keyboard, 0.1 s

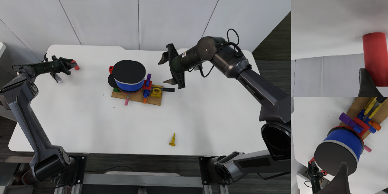R 86 486 353, -46 85 26, 28 41 -87, 71. L -423 710 572, 61 50 61, -71 1 70, 28. Camera 765, 2 90 44, 100 -2 0

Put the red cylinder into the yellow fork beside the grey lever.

L> x28
